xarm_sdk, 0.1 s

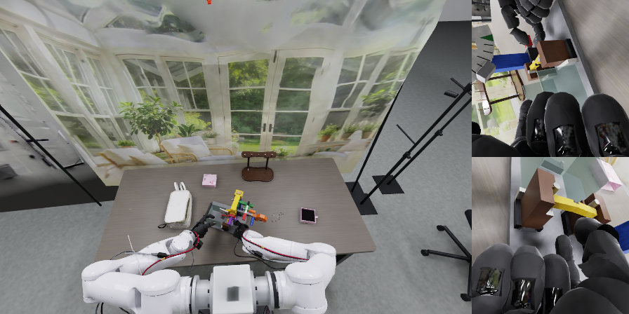R 411 -17 65, 85 53 -2, -1 6 100, 16, tips -13 -138 204, -3 -154 195, -10 -118 108, 4 -116 106, 15 -113 97. L 369 97 141, 17 -99 -3, 70 14 -70, 73, tips -47 115 200, -27 198 196, -8 128 111, 4 125 96, 20 119 86. Camera -103 -8 1268, 65 -3 -76, -5 -100 -1
right.set_servo_cartesian([411.4, -17.4, 65.2, 91.3, 3.1, 122.0])
right.set_gripper_position(141)
right.move_thumb(-13.2, -137.8, 203.7)
right.move_index(-3.1, -154.1, 195.0)
right.move_middle(-9.8, -117.6, 108.0)
right.move_ring(4.2, -115.6, 106.4)
right.move_little(15.3, -112.7, 96.7)
left.set_servo_cartesian([369.3, 96.5, 140.7, -92.5, 45.9, -172.0])
left.set_gripper_position(665)
left.move_thumb(-46.6, 115.3, 199.9)
left.move_index(-27.5, 197.7, 196.2)
left.move_middle(-7.9, 128.4, 111.3)
left.move_ring(4.3, 124.9, 96.3)
left.move_little(20.3, 118.7, 86.2)

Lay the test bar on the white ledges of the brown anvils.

right.set_servo_cartesian([408.4, -21.7, 64.9, 91.2, 3.1, 121.9])
right.set_gripper_position(160)
right.move_thumb(-12.8, -138.1, 203.5)
right.move_index(-2.9, -153.6, 194.7)
right.move_middle(-9.7, -117.6, 108.1)
right.move_ring(4.2, -115.5, 106.5)
right.move_little(15.1, -112.8, 96.4)
left.set_servo_cartesian([369.1, 96.3, 140.7, -92.5, 45.9, -172.0])
left.set_gripper_position(685)
left.move_index(-26.8, 196.8, 196.2)
left.move_middle(-8.0, 128.5, 111.1)
